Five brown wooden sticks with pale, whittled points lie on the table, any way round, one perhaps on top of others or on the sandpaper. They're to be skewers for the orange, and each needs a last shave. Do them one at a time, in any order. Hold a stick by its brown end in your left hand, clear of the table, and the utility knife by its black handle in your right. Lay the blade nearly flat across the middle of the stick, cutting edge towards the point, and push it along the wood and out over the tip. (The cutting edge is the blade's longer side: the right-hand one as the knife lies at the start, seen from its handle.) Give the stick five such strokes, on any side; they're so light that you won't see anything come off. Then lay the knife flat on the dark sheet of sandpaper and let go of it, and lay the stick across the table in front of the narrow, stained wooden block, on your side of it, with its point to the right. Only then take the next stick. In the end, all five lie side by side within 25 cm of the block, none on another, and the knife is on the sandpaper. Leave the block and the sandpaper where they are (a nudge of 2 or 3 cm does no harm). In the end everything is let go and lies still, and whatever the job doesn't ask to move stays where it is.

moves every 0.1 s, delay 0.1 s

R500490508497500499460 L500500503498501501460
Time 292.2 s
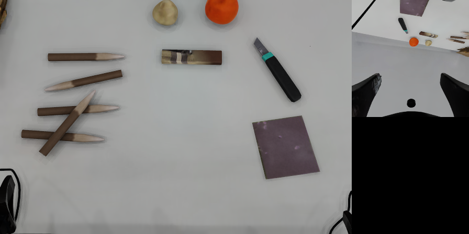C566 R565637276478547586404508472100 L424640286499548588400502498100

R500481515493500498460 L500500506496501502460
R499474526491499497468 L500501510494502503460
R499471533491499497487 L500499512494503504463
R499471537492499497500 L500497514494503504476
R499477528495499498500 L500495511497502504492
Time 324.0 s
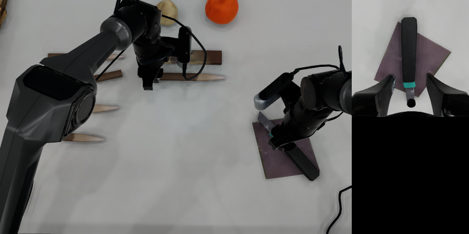C566 R554701324497600500420497441052 L480707367507600505507494600028

L464479480499500500500
L472488487
L471493488500499499516
L468495485500499499516
L463496480500500499509
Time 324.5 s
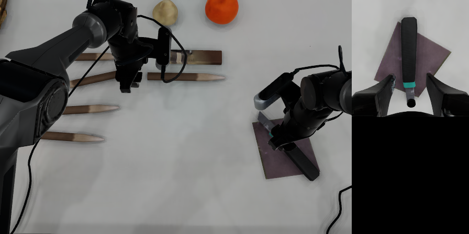C566 R554701324497600500420497441052 L467702360506600503508496600043

L472496485
L471497485
L468498483
L464499479499499498500
L472499484
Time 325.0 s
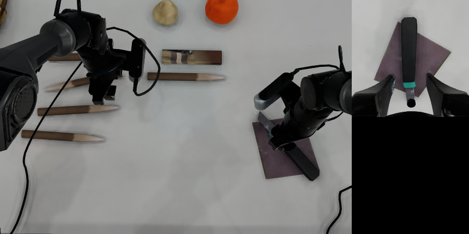C566 R554701324497600500420497440052 L454702353506600503509497600044

L470499484
L468500482
L464500478
L472500483
L471500483
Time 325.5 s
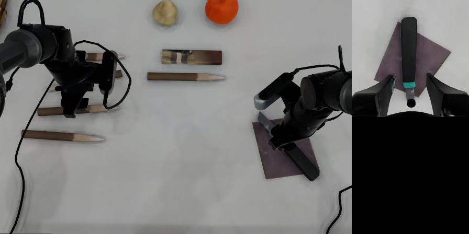C566 R554701324497600500420497440052 L440702346507600502508498600044

L468501481500499499500
L464502478
L471501482
L472501483
L473501483499500499500
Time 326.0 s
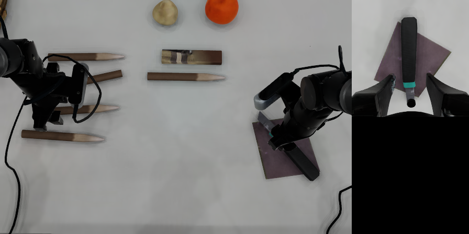C566 R554701324497600500420497440052 L428703340508600502508498600044

L473501482
L476501483
L481501486
L485500489
L488500491
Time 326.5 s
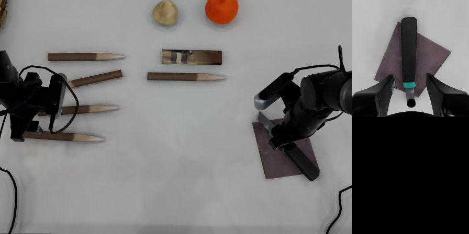C566 R554701324497600500420497440052 L419704335508600501509499600044

L490500491
L492500492
L493500492
L493500492
L492500492
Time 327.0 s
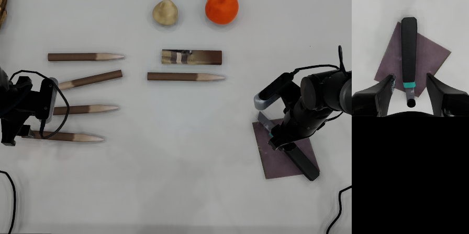C566 R554701324497600500420497440052 L415704333509600501510498599044

L494499493
L497499494
L499499495
L500499496
L500499496
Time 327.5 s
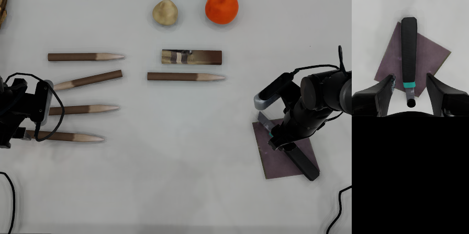C566 R554701324497600500420497440052 L414704332509600501510498600044

L500499496
L500499497
hold
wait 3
R500508502504500501500 L500508500
R500514503507501503500 L500513500
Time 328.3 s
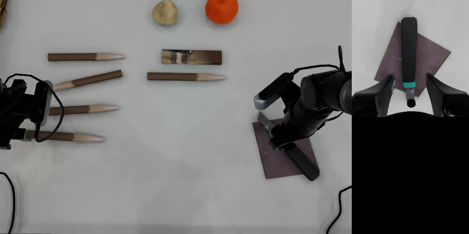C566 R554701323497600500420498441052 L414704331509600501509498600044

R500517503508501504500 L499517499
R499515503507500503500 L500516498
R500514502504501502500 L500515498
R501514501 L500514498
R501514499 L500513498
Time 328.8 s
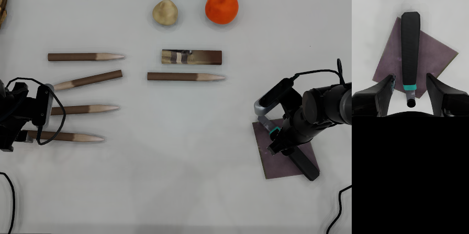C566 R554706324494599509420501440052 L413708332509600503508497600044

R501514499 L501513498
R501514498 L501513497
R501513498 L501512497
R501509498 L500509497
R501507498 L501506498
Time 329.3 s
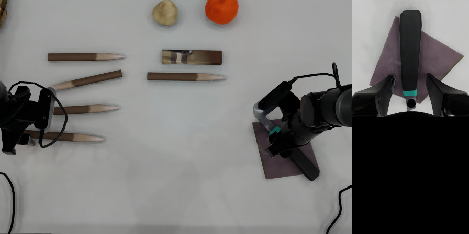C566 R554709324494599510420501440052 L413711332509600502508497600044

R501505498 L501505498
R501505498 L501505498
R501506498 L500505497
R501505498 L500503498
R501504498
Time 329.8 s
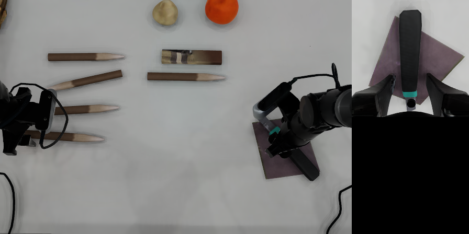C566 R554710324494599509420501440052 L413713331509600502508498600044

R501503499
R501502500
hold
hold
hold
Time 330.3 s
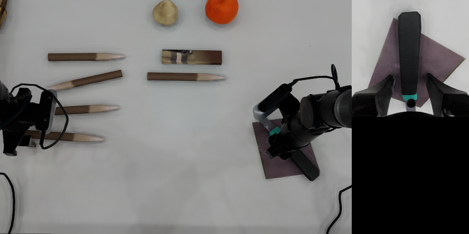C566 R554711324494599509420500441052 L413713331509600501508498600044

hold
R500500500500500500460 L500500500500499500460
R500500500500500500460 L500500500500500500460
R500500500500500500462 L500500500500500500471
R500499500500500500474 L500500500500500500484
R500500500500500500474 L500500500500499500484
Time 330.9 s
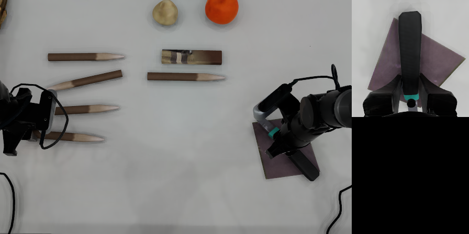C566 R554711324494599509420500441026 L413713331509600501508498600017

R500500500500500500474 L500500500500500500484
R500494500 L501488500
R500489500 L502477500499499500490
R499480500 L517467500497494495490
R498471500501499501490 L531463499495490491490
R492467501502497504490 L542467500494487488490
R486467502503494506490 L546472500494486487490
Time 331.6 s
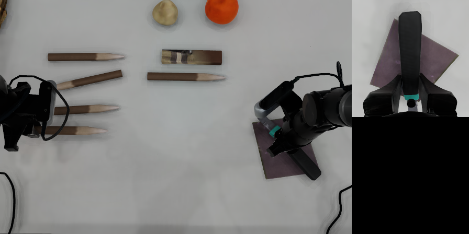C566 R554704323493599509420499440026 L420703330516599498499502600017

R486474502503494506490 L536480500495489489490
R484476503503493506490 L536481501494489489490
R481477503504492507490 L539481501493488489490
R483480503504492506490 L534483501494490491490
R481480503505492507490 L537483500494489490490
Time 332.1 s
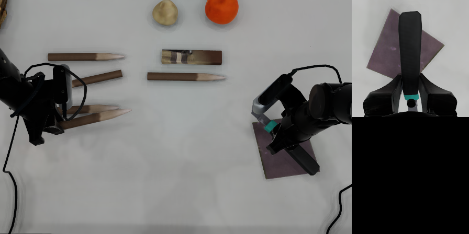C566 R549697323484598511425495433026 L435698329530595493483513598017

R479480503505491508490 L540482500493488489490
R481483502505492507490 L534484501494490491490
R479483501505492507490 L537483501493490490490
R478483500505491507490 L540483501491489489490
R481485499504492506490 L534486500492491490490
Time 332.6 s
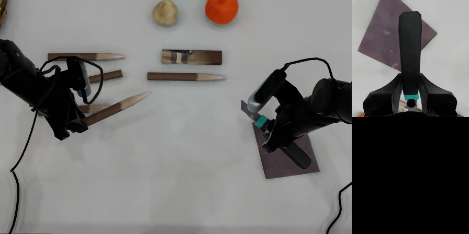C566 R543693324474595515433493427026 L449694329543590490470525592017

R480485498505492507490 L537487499491491490490
R479484498505491507490 L541487498489490489490
R481486498505493506490 L535488498491492491490
R480485498505492507490 L537487498490491490490
R478484498506492507490 L540487498488490489490
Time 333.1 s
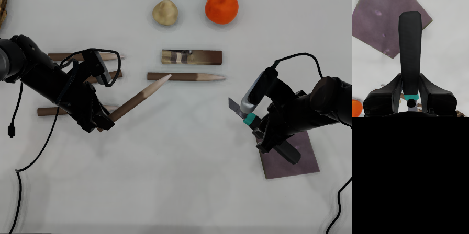C566 R537689325465592517440492421026 L462690328554583486461539583017

R481486498505492506490 L535488498490492491490
R480485498506492507490 L538487498489492490490
R478485498506492508490 L541486498487492489490
R481486499506493506490 L535488498489494491490
R480485499507493507490 L537486498488493490490
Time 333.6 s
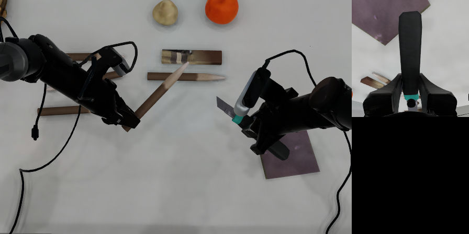C566 R531686325456588520448493415026 L476687328566573482456556570017

R478484499507492507490 L541485498487493490490
R481486499506493506490 L534487498489494491490
R483487500506494505490 L533487497489495491490
R484488500506494505490 L531487497490495491490
R485489500505495505490 L531487498490496492490
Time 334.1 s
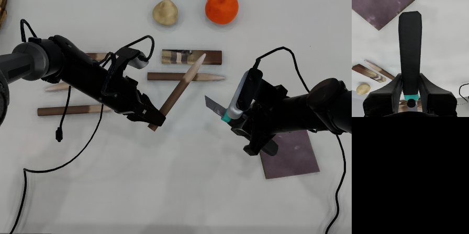C566 R525684325449583522454496411026 L489684327574564480455570556017

R487490500504496504490 L525488498492497493490
R488493500503497503490 L521489498493498494490
R489495500503497503490 L519490498494499495490
R490497500502497503490 L517490498495499495490
R491498501502497502490 L516490497496500495490
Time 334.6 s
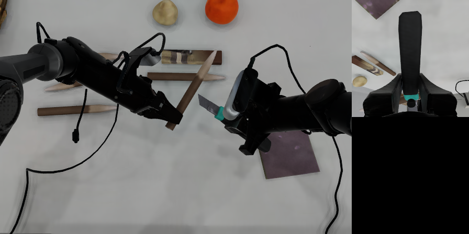C566 R522683326446580524457498410026 L496683327579558478456577546017

R492499500 L513491497497500496490
R494499502 L509492498498501497490
R495499505 L507493498499502497490
R496499508 L505493498499502498490
R495497508 L505493497500502498490
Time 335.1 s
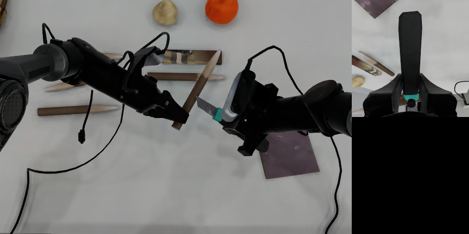C566 R522685326446581523459498409026 L498682327580556478457579544017

R495495507 L505493497
R495494505 L504494498
R495493504 L503495499
R496493504 L501497500
R495493504
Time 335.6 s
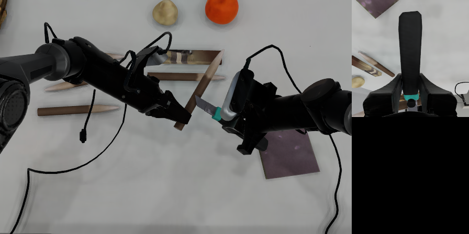C566 R522685327445581523459498409026 L499681326580555476459580544017

R496494503
R497496501
R498498500
R499498499
R499499500
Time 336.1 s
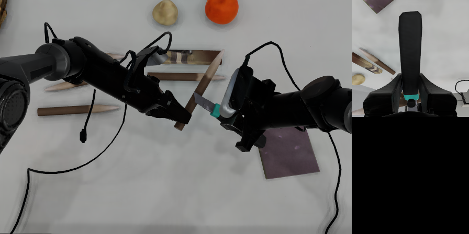C566 R521684328444580523459498409026 L499681326580555476459580544017

hold
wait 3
R499506506497501501490
R498512512494501503490
R505509523495501502490
R513504531497501501490
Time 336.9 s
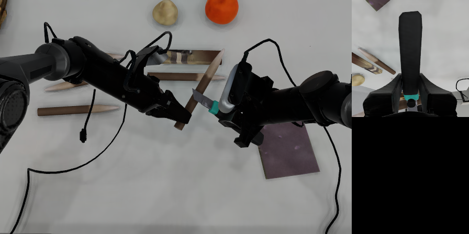C566 R520685331442579520460494409026 L499681326580555477458579544017

R519500535
R523500538 L501499498
R523501537 L501499498
R522502536 L501499498
R521503537 L501499498
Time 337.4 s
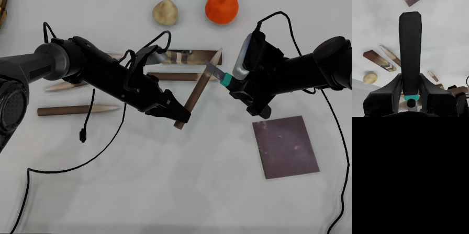C566 R528683348441578521459494409026 L499681326580555477458580544017

R520503537
R520503537
R515496511
R510488485
R498491466 L499501502
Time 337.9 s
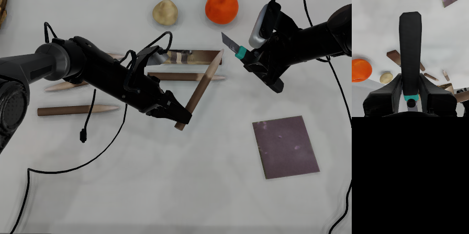C566 R535682358442579521458493409026 L500680326580554476459580545017

R489495458 L499501502
R485500460 L499501502
R480504462 L499501502
R479506463 L499501502
R479508464 L499501501
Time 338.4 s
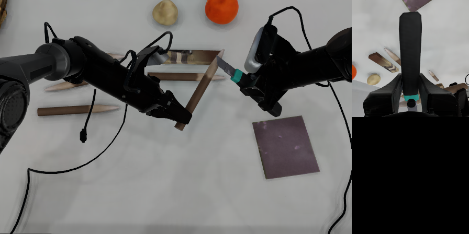C566 R529681342442579519459491409026 L500680326581554476459580545017

R478510465 L499501501
R478511466
R479511467
R487511485
R495512504
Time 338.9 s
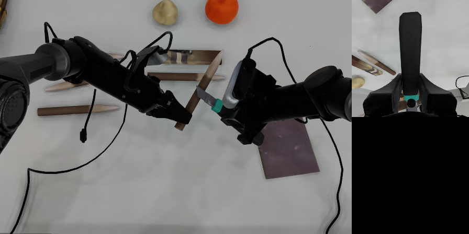C566 R520685329441579519460492409026 L500680326581554476459580544017

R507506522
R516503533
R518500531
R519500530
R519500530 L501500498
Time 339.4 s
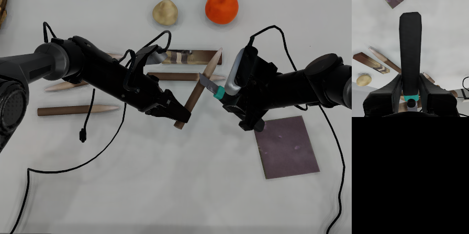C566 R524685340442578521459494409026 L499681327580555477458579544017

R516501526 L501500498
R517503528 L501499498
R517504531 L501499498
R514503525 L501500498
R515503527 L501500498
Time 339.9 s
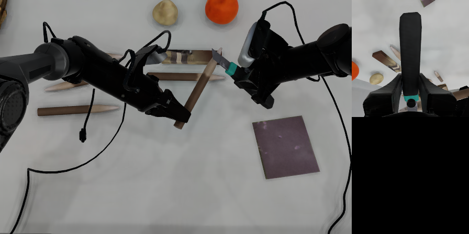C566 R530684353441578521459494409026 L499681326580555477458579544017

R516503529
R513495508
R511487485
R499490466
R489494458
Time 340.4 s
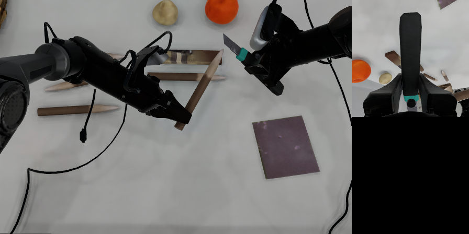C566 R535681355442579520458493409026 L500680326580554476459580545017

R486500460
R480504462
R479506463
R479507465
R478510465
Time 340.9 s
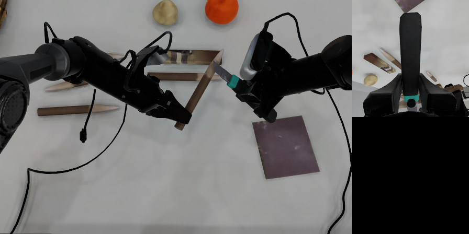C566 R527682339442579519459491409026 L500680326580554476459580545017

R478511465
R479512467
R487512486
R495512504
R507507522
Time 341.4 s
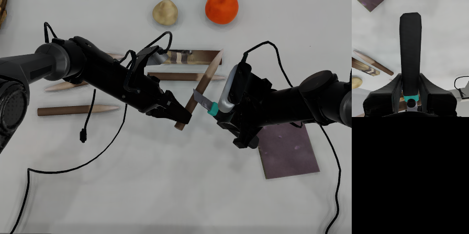C566 R519686329441579519460492409026 L500680326580554476459580545017

R516503533
R517500531
R519500530
R519501531
R516501526
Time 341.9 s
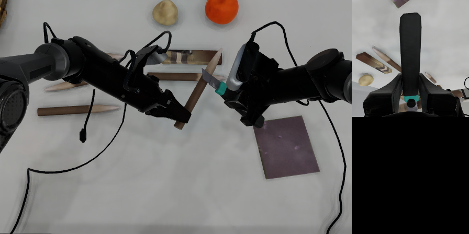C566 R525685343441578521459494409026 L499681326580555477458579544017

R518502529
R518503531
R514503525
R515503526
R515503528
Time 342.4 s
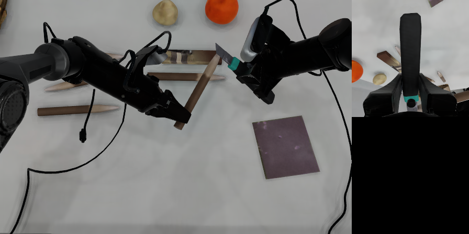C566 R531685355441578521459494409026 L499681326580555477459580544017

R513494508
R511486485
R499489466
R490494458
R486500460
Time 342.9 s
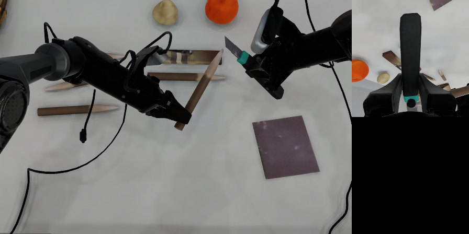C566 R534681352442579520458492409026 L499681326580554476459580545017

R480504462
R479506463
R479507464
R478510465
R477511465
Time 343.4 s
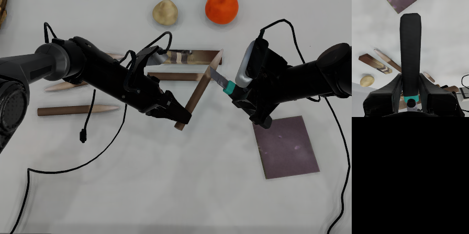C566 R525683336442579519459491409026 L499681326580554476459580545017

R478512467
R487512486
R495513505
R507508523
R516504534
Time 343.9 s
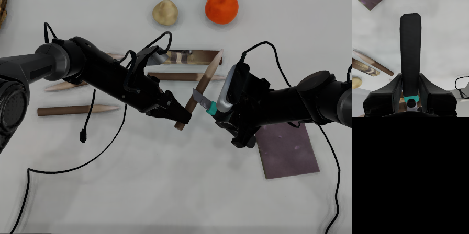C566 R519687331441579519459492409026 L499681326580555477459580544017

R517500531
R519500530
R519500530
R516501526
R518502529
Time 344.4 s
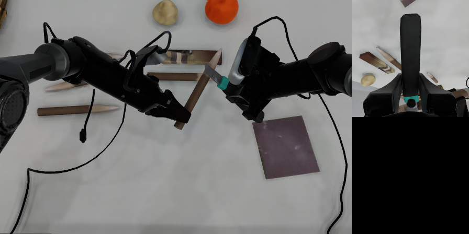C566 R526685346441578521459494409026 L499681326580555477458580544017

R518503531
R514503525
R515503526
R516503529
R514494508
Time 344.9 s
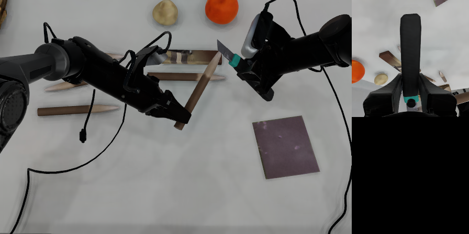C566 R532685358441578521459494409026 L499681326580555477459580544017

R511485485
R499488465
R489493458
R486500460
R481505462
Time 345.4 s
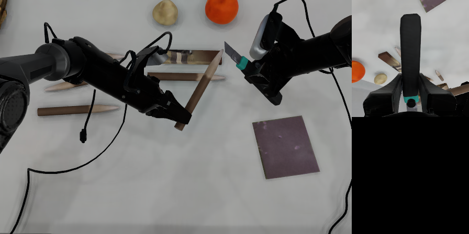C566 R532681348442579519459491409026 L500681326580554476459580545017

R479507463
R479507464
R478509465
R477511465
R478512467
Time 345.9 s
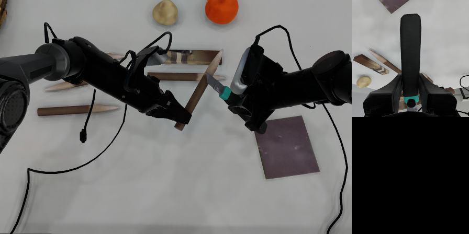C566 R523684333442579519459492409026 L500681326580554476459580545017

R486513486
R494514505
R507508524
R516504534
R518500531
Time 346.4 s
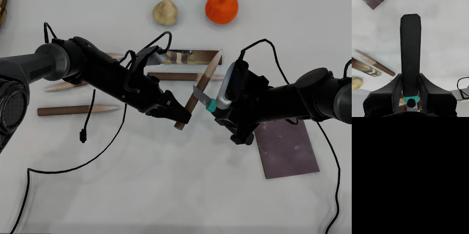C566 R520687335441578520459493409026 L499681326580555477458580544017

R520500530
R519500530
R516501526
R516502526 L501499499
R514504524
